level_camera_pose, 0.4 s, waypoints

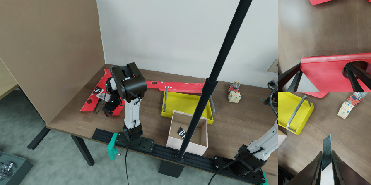R 651 500 485, -15 87 48, 96 1 28, 16. L -180 687 590, -32 95 7, 36 6 93, 86. Camera 725, 0 67 74, 100 0 0
R663625371485587548596501528016 L455672398468595507536506593086

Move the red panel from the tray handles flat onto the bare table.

R663625371485587547596501528000 L454669402469594514534497594046
